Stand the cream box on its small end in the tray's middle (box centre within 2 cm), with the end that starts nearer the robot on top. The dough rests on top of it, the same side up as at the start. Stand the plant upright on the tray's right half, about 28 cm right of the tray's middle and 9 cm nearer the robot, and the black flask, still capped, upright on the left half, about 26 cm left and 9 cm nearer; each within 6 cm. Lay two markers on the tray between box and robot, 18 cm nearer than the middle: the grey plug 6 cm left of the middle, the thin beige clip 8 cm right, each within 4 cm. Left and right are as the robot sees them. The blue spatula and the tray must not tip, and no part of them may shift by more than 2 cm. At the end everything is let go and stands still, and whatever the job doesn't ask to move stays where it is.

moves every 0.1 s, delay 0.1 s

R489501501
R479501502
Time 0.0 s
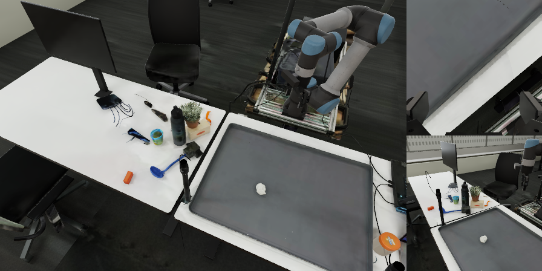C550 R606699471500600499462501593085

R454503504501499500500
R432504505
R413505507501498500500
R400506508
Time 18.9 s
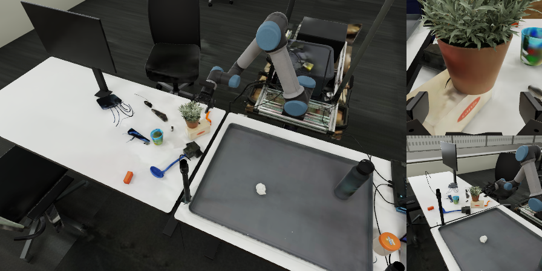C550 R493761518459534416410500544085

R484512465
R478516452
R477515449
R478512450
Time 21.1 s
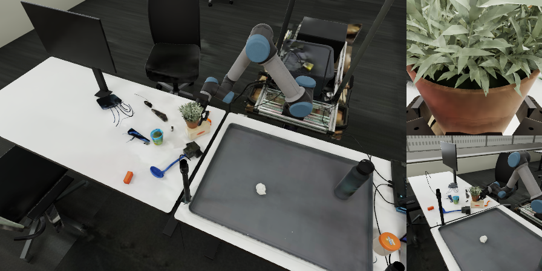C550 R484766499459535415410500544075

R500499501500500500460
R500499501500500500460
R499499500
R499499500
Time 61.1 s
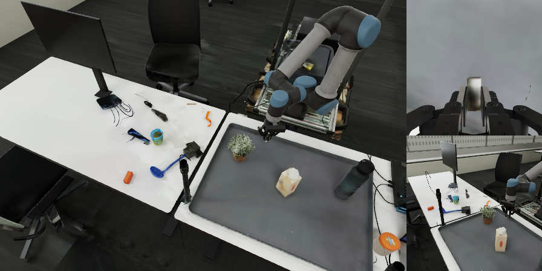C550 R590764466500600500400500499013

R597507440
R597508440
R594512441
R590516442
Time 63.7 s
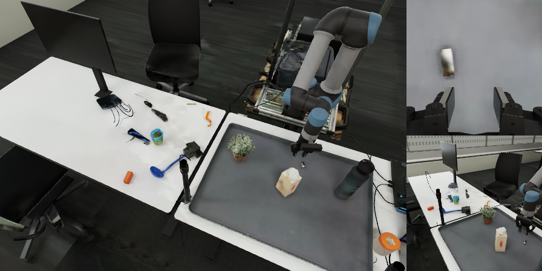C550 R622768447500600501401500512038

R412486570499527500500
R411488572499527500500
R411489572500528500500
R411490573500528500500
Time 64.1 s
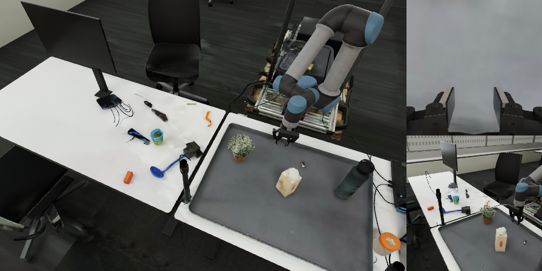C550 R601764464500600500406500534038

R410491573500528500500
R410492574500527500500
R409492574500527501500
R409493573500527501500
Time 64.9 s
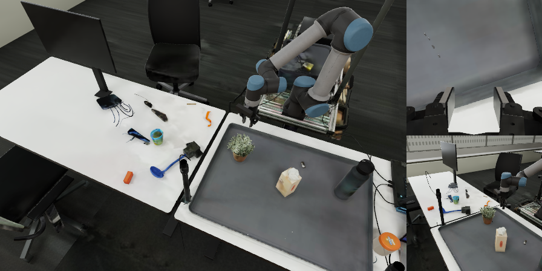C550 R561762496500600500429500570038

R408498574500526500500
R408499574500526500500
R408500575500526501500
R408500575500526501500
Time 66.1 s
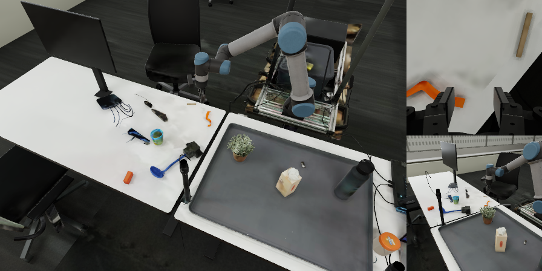C550 R493763550500600500488500599038

R451551541500514500500
R469556527500509500500
R482548516500505500500
R491539509
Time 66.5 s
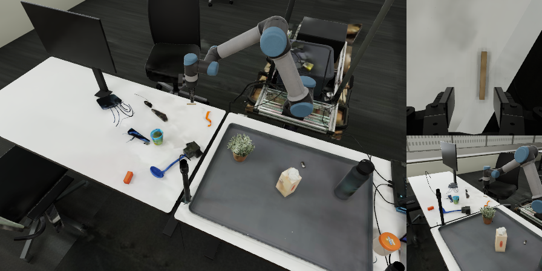C550 R483774558501600500498500600038

R495525506
R497515504
R498508503
R499504503
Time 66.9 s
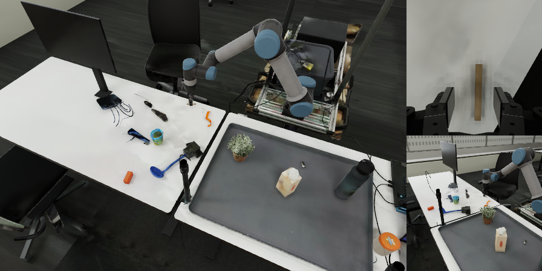C550 R482781560501600500500500600038

R499502503
R500500503
R500500502
hold
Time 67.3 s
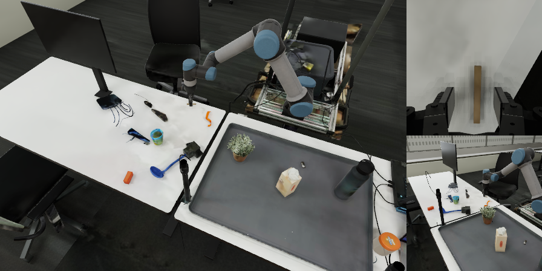C550 R481782560501600500500500600038

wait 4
R500502500
R501504501500501500500
R501504501500501500462
R501504501500501500462
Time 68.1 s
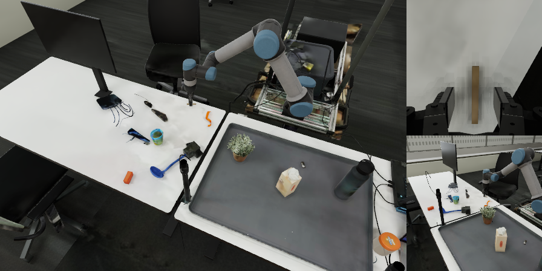C550 R481782560500600500500500600038

R502503500500501500462
R502502500
R501502500500501500476
R501501500500501500490
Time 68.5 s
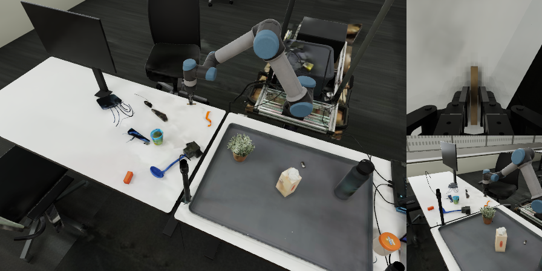C550 R481783561500600500501500600007

R501501500500500500494
R501501500500500500494
R502501500500500500494
R502501500
R502501500
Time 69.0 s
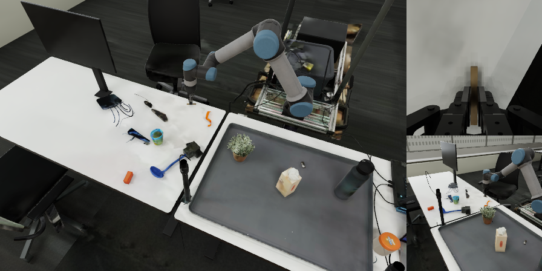C550 R481783561500600500501500600007

R502501500
R502501500
R502493500
R502485500
R502470500
R501457500
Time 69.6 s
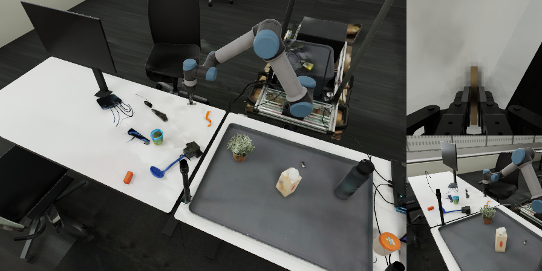C550 R482782561500600500501500600007

R500455500
R499458500
R499469500
R499478500
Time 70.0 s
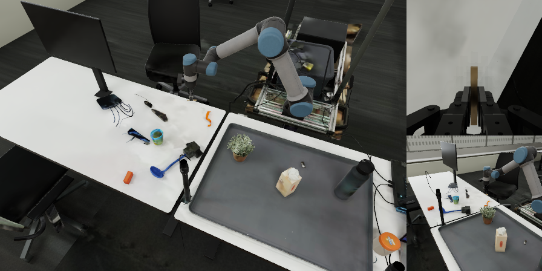C550 R482773561500600500501500600007

R499486500
R499491500
R498493500
R498494500
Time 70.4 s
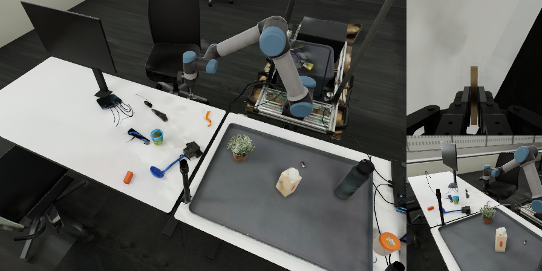C550 R482770561500600500501500600007

R498495500
R499496500
hold
hold
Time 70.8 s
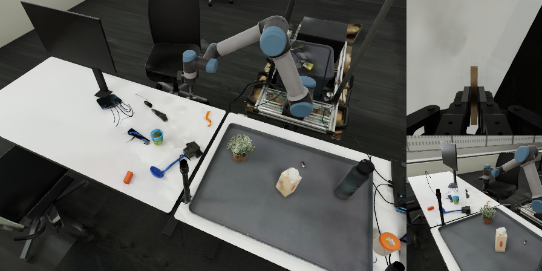C550 R482769561500600500502500600007

hold
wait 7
R508501493
R516500486
R533498470
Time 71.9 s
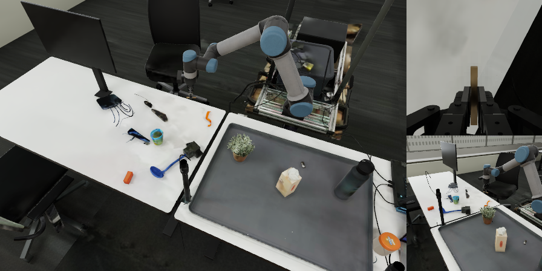C550 R482768560500600500501500600007

R548496456
R562494444
R572493435
R578493430
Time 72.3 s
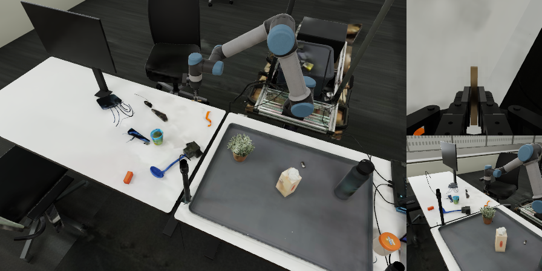C550 R492768551500600500501500600007

R581493428
R582493427
R583493427
R583493427
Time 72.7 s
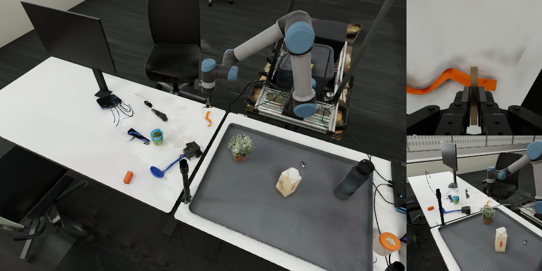C550 R511766534500600500501500600007

R583493427
R583493427
R583494427
R583495427
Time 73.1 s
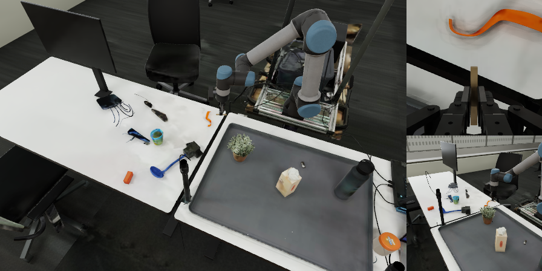C550 R532764513500600500501500600007

R584496427
R584497427
R584498427
R584500428
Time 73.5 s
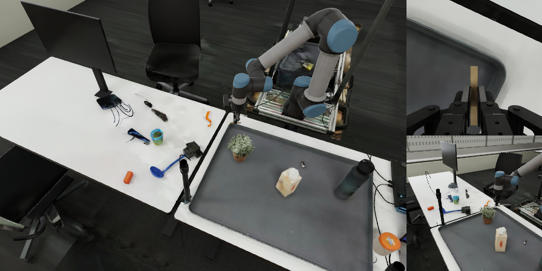C550 R552763495500600500501500600007

R585501428
R585504429
R585506430
R586508430
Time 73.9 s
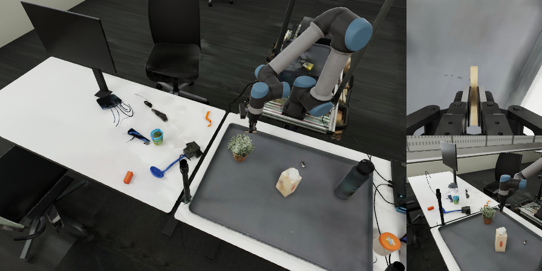C550 R572764478500600500501500600007

R586510431
R582516434
R579521437
R562530451
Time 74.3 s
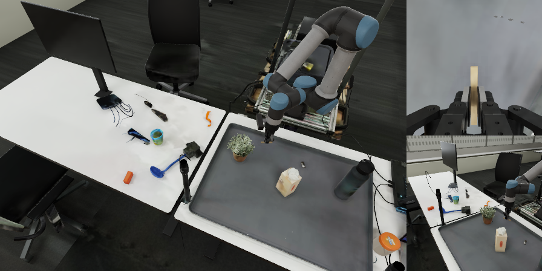C550 R589766463500600500501500600007

R546537465
R529538479
R517536489
R509528495
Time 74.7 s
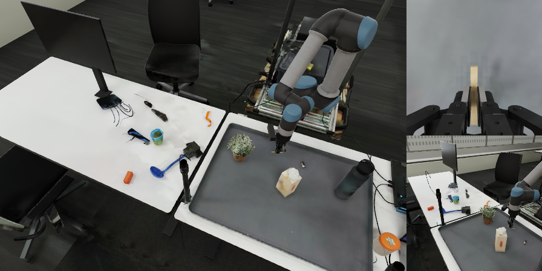C550 R601773453500600500501500600007

R505521498
R503513499500500499532
R502508500500500499532
R501505500500500499532
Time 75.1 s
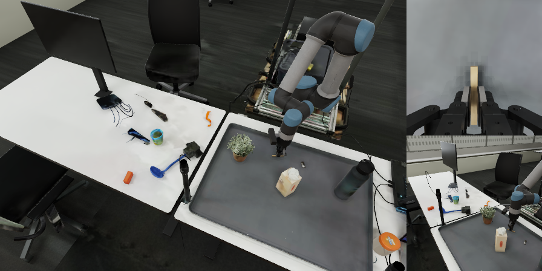C550 R603779452500600500501500600007

R501503501501500500532
R501502501501500500519
R500502501501500500506
hold
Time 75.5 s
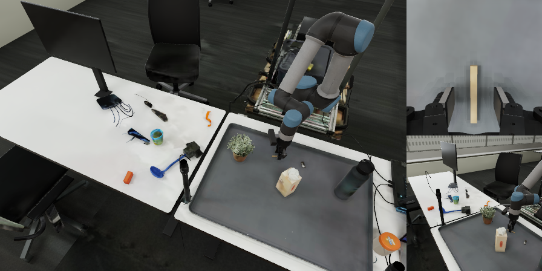C550 R603779452500600500501500600039

hold
hold
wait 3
R500488499
R500476499
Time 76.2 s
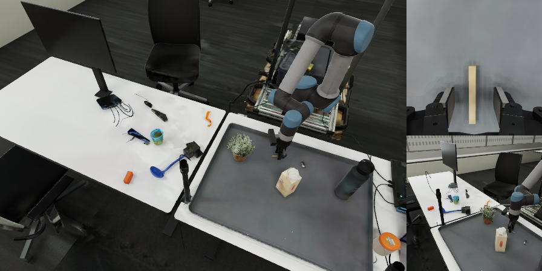C550 R603780452500600501501499600038

R503452498499500500509
R507430496499500500509
R514413493499500500529
R521401490499500500529
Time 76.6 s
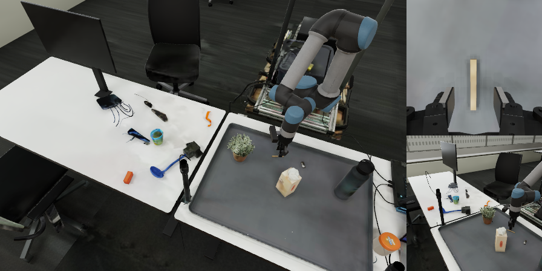C550 R604768451500600501501499600047

R524404490499500500534
R525410490500500500533
R522428492500500500524
R517444494500500500518
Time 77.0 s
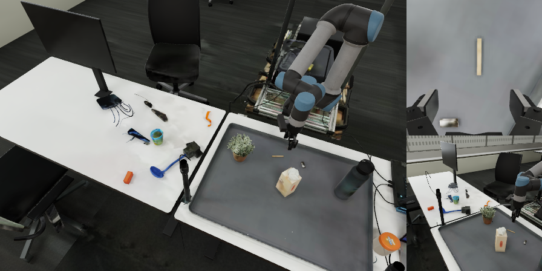C550 R609746449500600500501500600080

R512463496500500500506
R507477497
R504487498
R502493499
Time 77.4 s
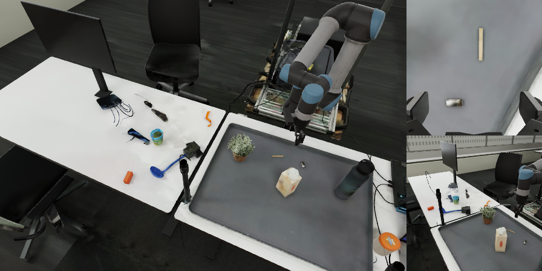C550 R612738448501600501501499600085

R501496499
R500497500
hold
hold
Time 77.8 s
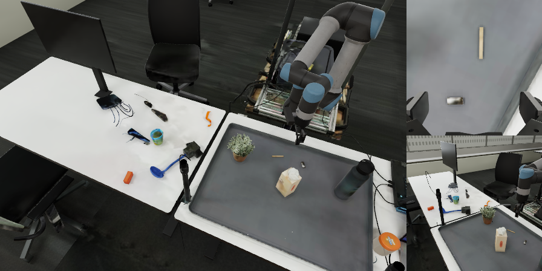C550 R612737448501600501501499600085

hold
hold
hold
hold
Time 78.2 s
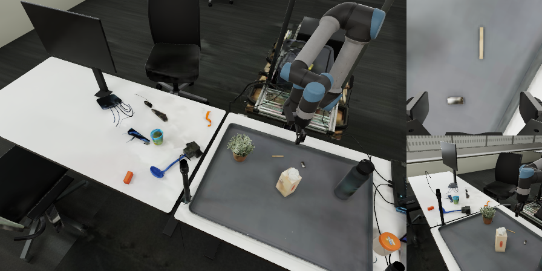C550 R612737448500600500501500600085

hold
hold
hold
hold
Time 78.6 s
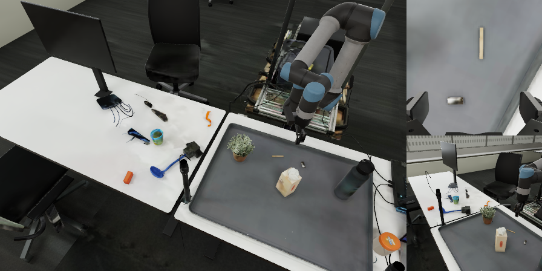C550 R612737448500600500501500600085

hold
hold
hold
hold
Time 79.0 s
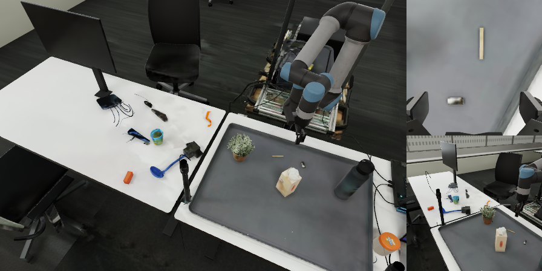C550 R612737448500600500501500600085

hold
hold
hold
hold
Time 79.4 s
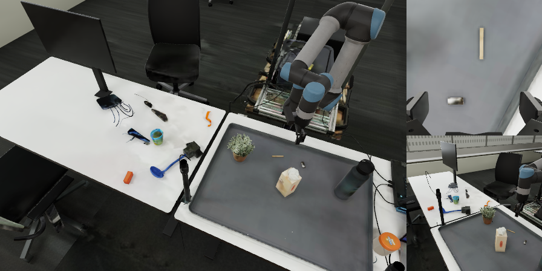C550 R612737448500600500501500600085

done
